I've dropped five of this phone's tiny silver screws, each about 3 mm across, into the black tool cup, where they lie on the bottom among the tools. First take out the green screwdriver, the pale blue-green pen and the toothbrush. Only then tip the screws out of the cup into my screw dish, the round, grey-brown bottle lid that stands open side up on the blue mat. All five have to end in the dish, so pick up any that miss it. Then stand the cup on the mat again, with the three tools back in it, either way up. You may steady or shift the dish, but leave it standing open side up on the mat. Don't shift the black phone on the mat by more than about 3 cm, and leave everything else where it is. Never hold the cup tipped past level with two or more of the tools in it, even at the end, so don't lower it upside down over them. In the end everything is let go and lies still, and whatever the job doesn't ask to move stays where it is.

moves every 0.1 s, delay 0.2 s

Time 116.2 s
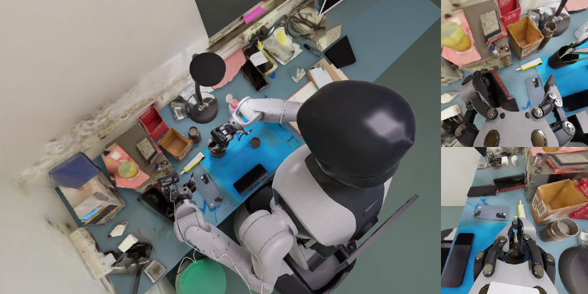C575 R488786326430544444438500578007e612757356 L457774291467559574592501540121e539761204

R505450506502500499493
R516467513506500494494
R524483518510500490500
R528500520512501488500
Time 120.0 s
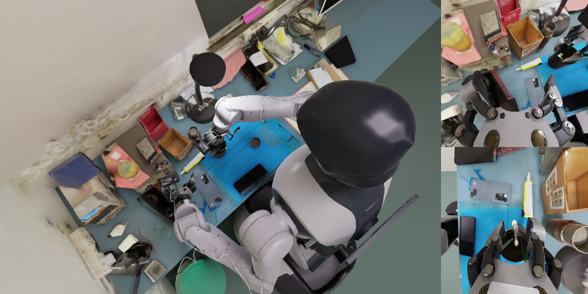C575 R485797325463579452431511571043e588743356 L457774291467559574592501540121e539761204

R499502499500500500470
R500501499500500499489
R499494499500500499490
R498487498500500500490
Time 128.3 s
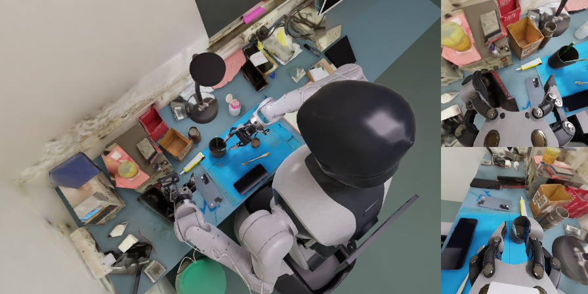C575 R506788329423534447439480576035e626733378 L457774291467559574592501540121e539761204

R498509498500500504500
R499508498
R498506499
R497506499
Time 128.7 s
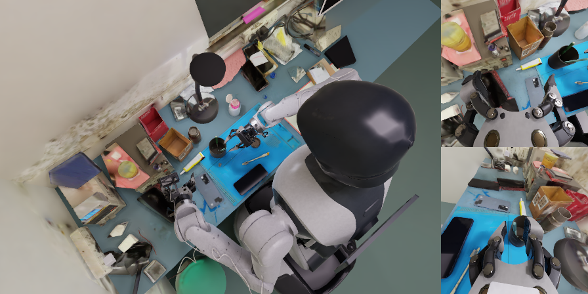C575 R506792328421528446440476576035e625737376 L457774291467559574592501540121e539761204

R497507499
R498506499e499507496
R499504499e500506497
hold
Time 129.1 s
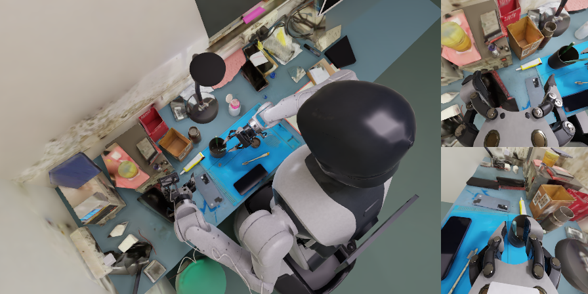C575 R505794328421528446440476576035e624738376 L457774291467559574592501540121e539761204

hold
hold
R500500499500500500465
R500500499500500500465
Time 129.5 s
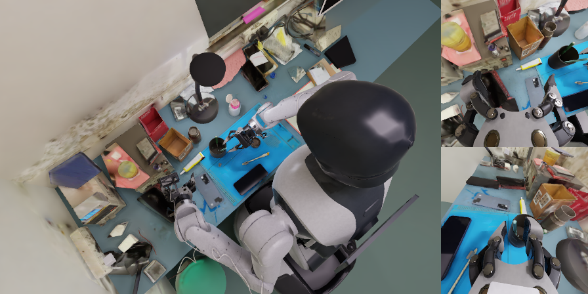C575 R505794328421528446440476576035e624739375 L457774291467559574592501540121e539761204

R500500500500500500478
R500500500500500500493
R500500500500500500493
R500500500500500500493
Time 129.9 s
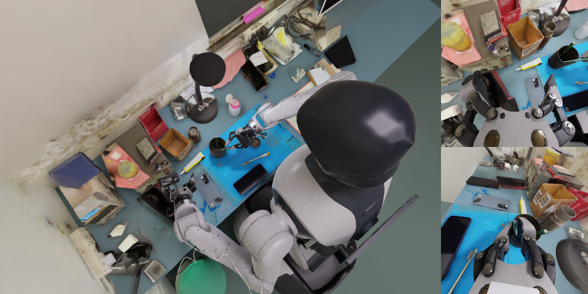C575 R505795328421528446440476576007e624739375 L457774291467559574592501540121e539761204

R500493500
R500486500
R499467501
R500454501
R501448503500500500493
R503451504501501497493
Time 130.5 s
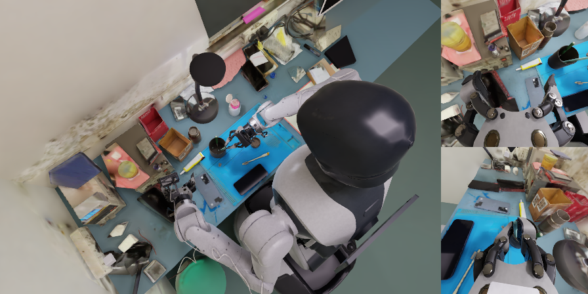C575 R505786328421529446440477576007e626736377 L457774291467559574592501540121e539761204

R507466509503503492493e516484507
R511479512505505488493e515486505
R513494514505506486493
R513500514505506485493
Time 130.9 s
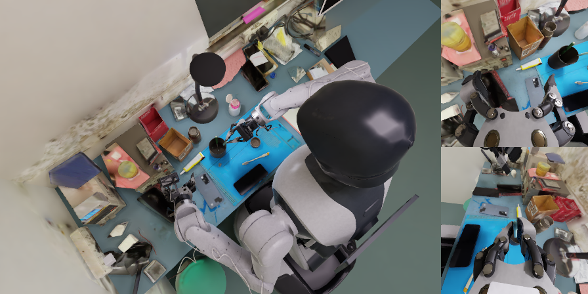C575 R507771330422538450440480578007e631729380 L457774291467559574592501540121e539761204

R513508515505507484493
R513509515505506484493
R514512514505506484493
R513514514506506484493
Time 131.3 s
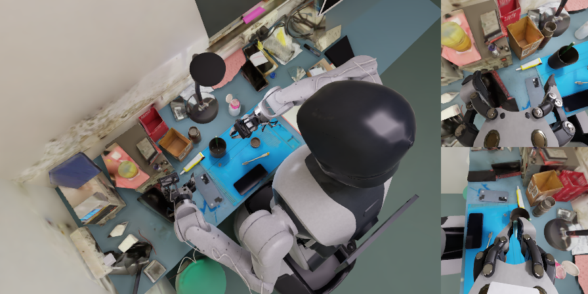C575 R513774336430559460444489582007e633724382 L457774291467559574592501540121e539761204

R513516512505506484493
R513517513505506484493
R513519514505506483493
R513520514505506483493e485502499
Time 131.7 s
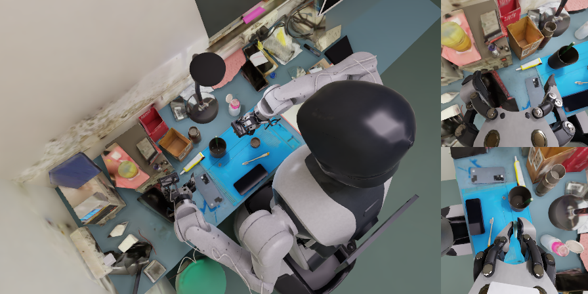C575 R519781342443578472450495587007e630720383 L457774291467559574592501540121e539761204

R512520514506506484493e484504498
R512521512505506484493
R513522512504506484493
R513523513505507483493
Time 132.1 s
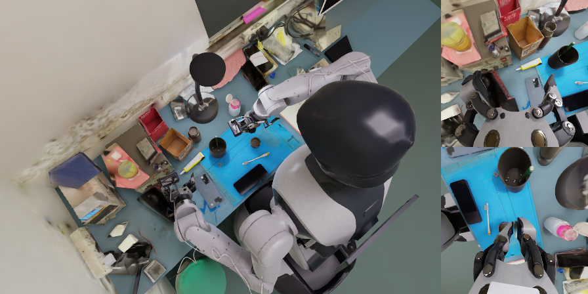C575 R525789348463591483458500591007e623720383 L457774291467559574592501540121e539761204

R513523514505507483493
R512523513505506483493
R513523514505506483493
R513523513505506483493
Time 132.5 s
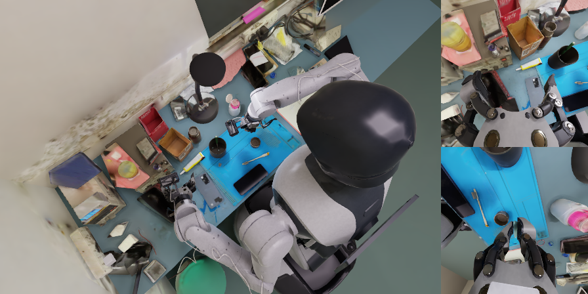C575 R531799354486599493468502595007e615721381 L457774291467559574592501540121e539761204

R513524513505506483493
R513525512505506483493e468495490
R512524511505506485493e469493489
R509518513506504488493
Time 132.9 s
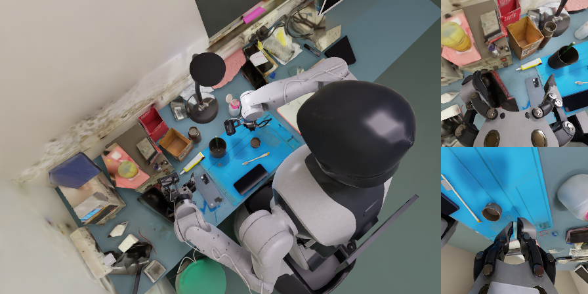C575 R537809360510599500477503597007e604722378 L457774291467559574592501540121e539761204

R508514510504504490493
R505513504502503493493
R503513502501501496493e486494494
R502511501e487490495
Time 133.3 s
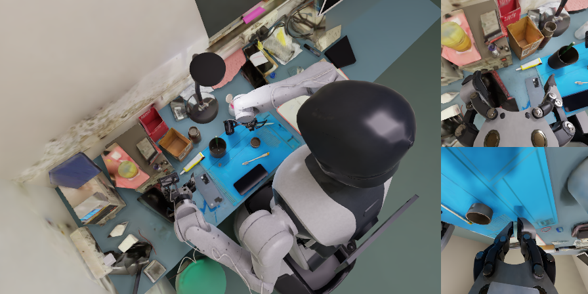C575 R541816364527596505484500599007e595721374 L457774291467559574592501540121e539761204

R501506506502500498493
R501505504
R501505501
R502506500e493493497
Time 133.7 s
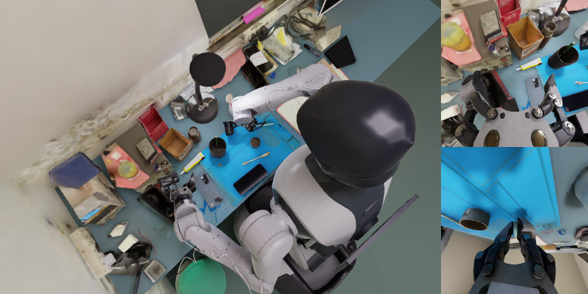C575 R542819365530595505485499599007e591719372 L457774291467559574592501540121e539761204

R501506500e491491496
R500504504
R500502502
hold
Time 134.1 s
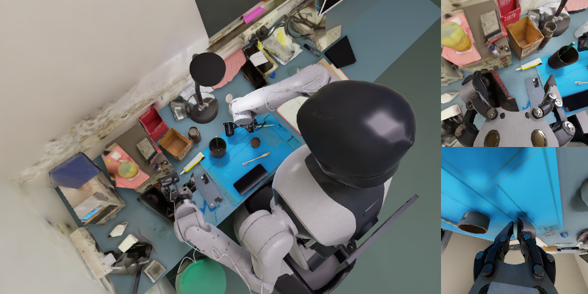C575 R542822364530595505485500599007e589718371 L457774291467559574592501540121e539761204

hold
hold
R500500500500500499526
R500500500500500500526
R500496500500500500520
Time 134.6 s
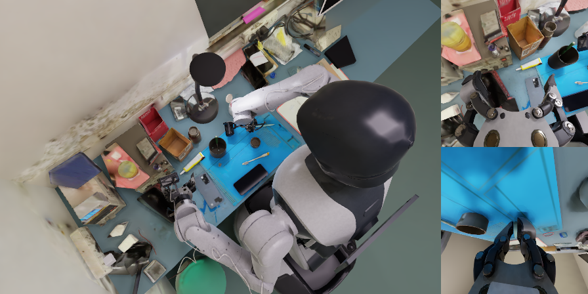C575 R542822365530595505485499599010e588718371 L457774291467559574592501540121e539761204

R501492501500500500505
R491481497500501504500e498480503
R482473493499501507500e498474504
R474473493500499509500
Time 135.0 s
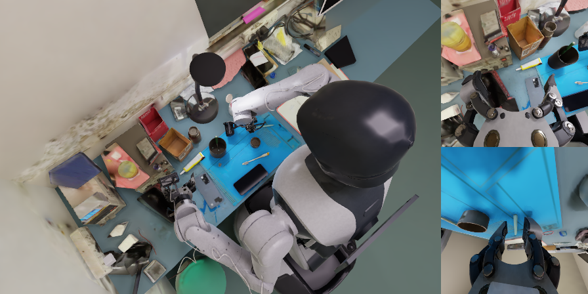C575 R542820364530595504485500599032e589716371 L457774291467559574592501540121e539761204

R470478489499499511500
R471481486498500512500
R471481487498500512500
R471481487498500511500
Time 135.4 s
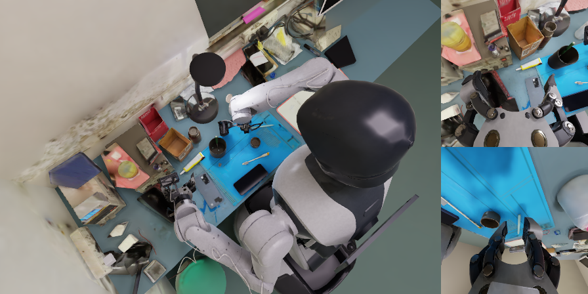C575 R531811360516599503485499599032e588709372 L457774291467559574592501540121e539761204

R471481488498500511500
R471481487498500511500
R471480487499500512500
R471480487499500512500
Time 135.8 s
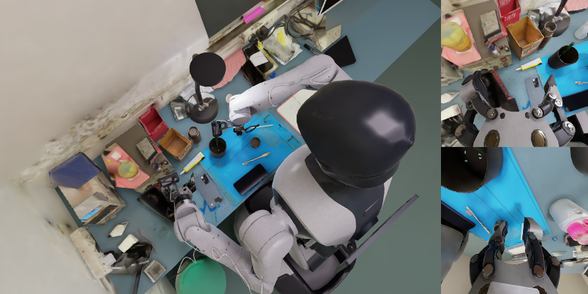C575 R520804354500600500485500599032e589707373 L457774291467559574592501540121e539761204

R473482488498500510500
R476484490499500509500
R480486491499500508500e501505500
R484489492499500506500e501506500
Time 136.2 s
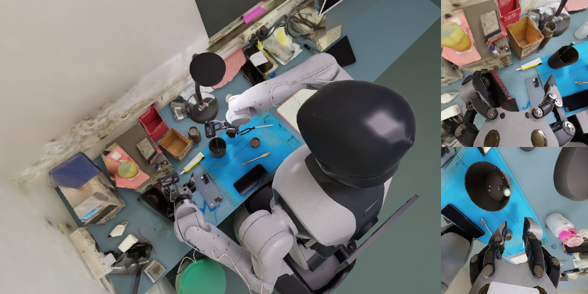C575 R509797349484599498485500599032e589705373 L457774291467559574592501540121e539761204

R488493493499500505500
R493496496
R489493494499500504500
R482488491499500507500
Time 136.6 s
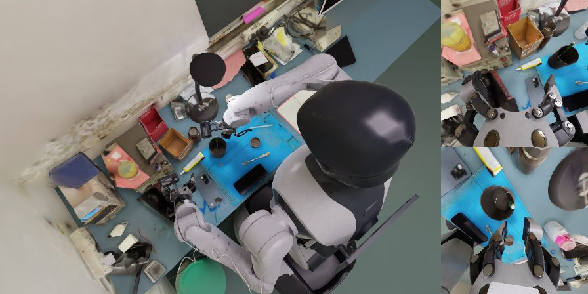C575 R503793346476597497485499599032e589707373 L457774291467559574592501540121e539761204

R487491494499500505500
R496497497
hold
hold
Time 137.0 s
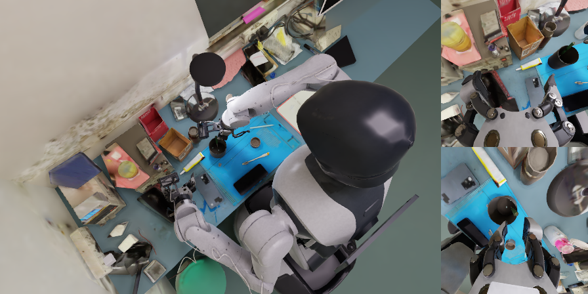C575 R498790344470595496485500599032e588707373 L457774291467559574592501540121e539761204

R498502500497500499500
R497504501494500498500
R494508502490501496500
R492510502486500494500
R493512502490501496500
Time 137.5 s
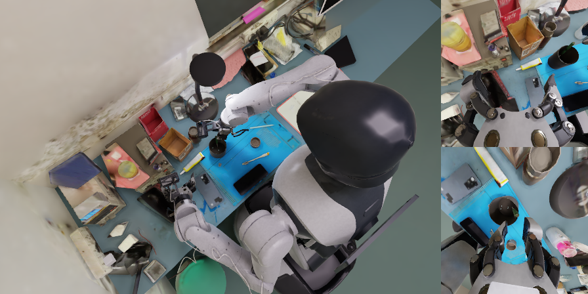C575 R497791344472595489485506599032e588708372 L457774291467559574592501540121e539761204

R495512501495502498500
R498511497496500498500
R499509498497500499500
R499506499
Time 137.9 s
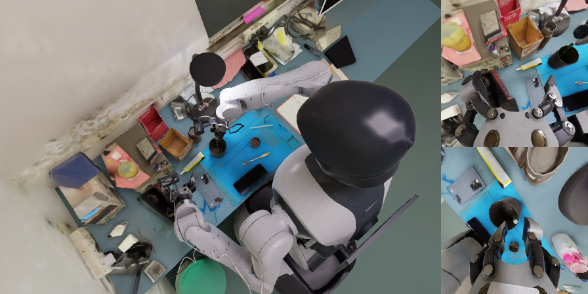C575 R495796344477595478486519597032e585713370 L457774291467559574592501540121e539761204

R499505498
R499505498
R500506499
R501507499
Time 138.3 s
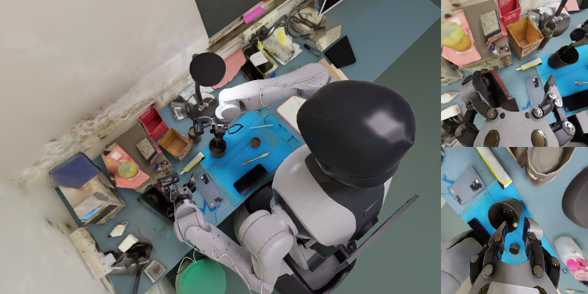C575 R495798344477594476486522597032e585715369 L457774291467559574592501540121e539761204

R501505499
R500503500
hold
hold
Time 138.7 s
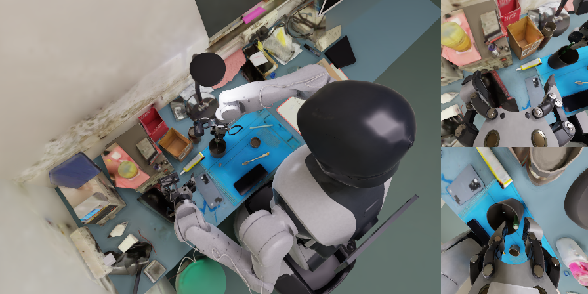C575 R495800343477594476486522597032e584716368 L457774291467559574592501540121e539761204

hold
hold
R500500500500500499468
R500500500500500499468
R500500499499500500480
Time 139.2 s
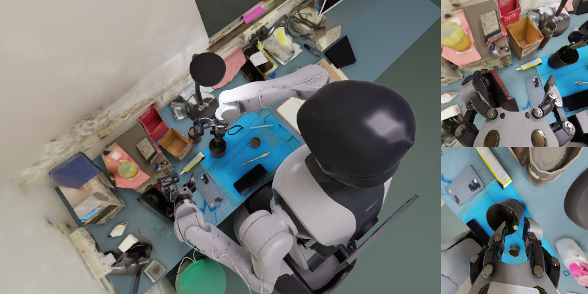C575 R495800343478594476486521597026e584716368 L457774291467559574592501540121e539761204

R500500500499500500489
R501500500500500500489
R500500500500500500489
R501492499 L507504506501504500500
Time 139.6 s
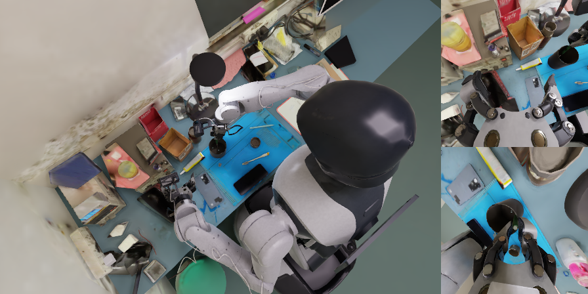C575 R495800343478594475486522597012e584716368 L457774291467559574592501540121e539761204

R501484497 L515509512502507500500
R501472493 L521514515502509500500
R502465491 L525516517503511499500
R502463490 L525517518503512499500
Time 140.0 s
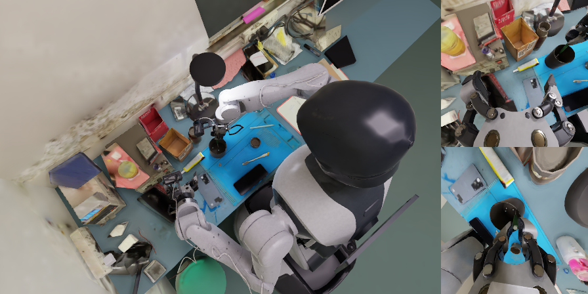C575 R496796342478594475486522597012e585714369 L461775295472557577594501534121e540761203

R506466492 L526518519503512499500
R511468494500498501490 L527517520503512499500e492495490
R512472497e512493509 L525515519502511499500e486493487
R520483505500498500490e520499513 L525517516501512500500
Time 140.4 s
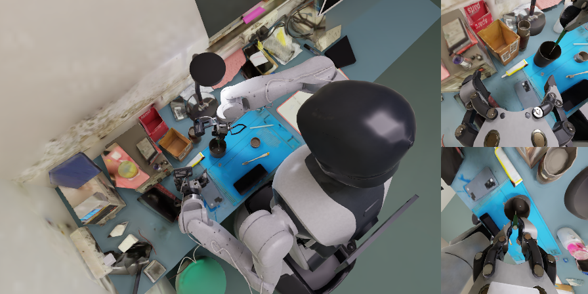C575 R498783338478594475486522596012e588708372 L471781302486553584599500517121e541760203

R529493510500497500490 L525517518502512500500
R534499514500496500490 L524516519503512500500e481496493
R534499515500496501490 L524514519503512500500e475494490
R535500516500497500490 L524517516501512500500
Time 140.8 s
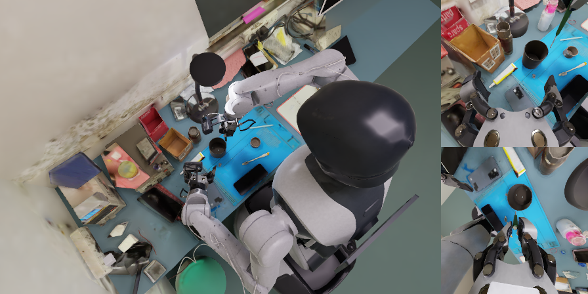C575 R507777340479594474481522596012e596706377 L481787310500550587600499500121e536760201

R535500515500496500490 L524515517502511500500
R523500511 L515509512502507500500e478495495
R523500511501498500490 L511506509502505500500e474491491
R530500512501496500490 L511508506500506500500
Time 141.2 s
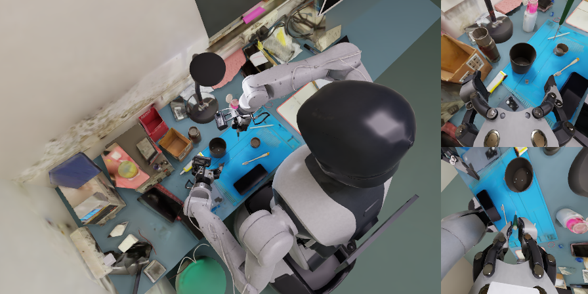C575 R520777345481594473476523594012e609705382 L490793317513547588599500485121e529759200

R535501515500496500490e536504506 L512509508500506500500
R523500511e525504504 L507505506501504500500e482494497
R523500510500499500490 L503502502e480490492
R529500511500496500490 L502502499
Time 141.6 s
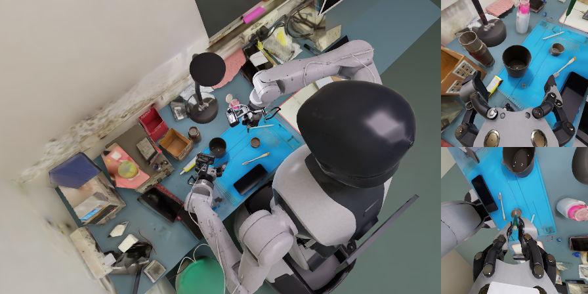C575 R532778350482594472471522593012e620705385 L494795320520545587598500478121e522757199

R534501515500496500490
R523500511
R523500511500498500490 Le488493495
R530500512500496500490 Le486491494
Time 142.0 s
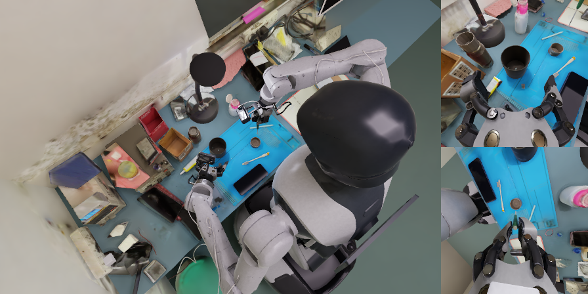C575 R542778354484594471467522592012e631705385 L495796320521545587597500477121e517755197

R535501515500497500490
R523500510
R522500510501499500490
R525500510501497500490
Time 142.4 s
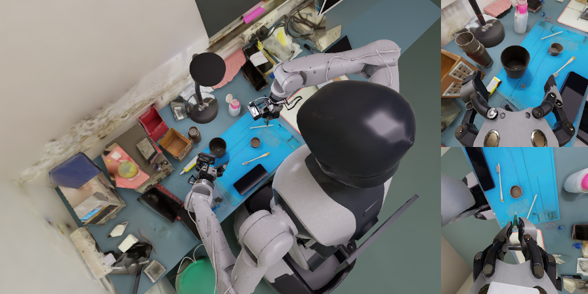C575 R554778358485594470463523590012e641705384 L495796320521545587597500477121e515753196

R524500511500498500490 Le490493496
R519500509500498500490 Le490493496
R516500507
R510500504
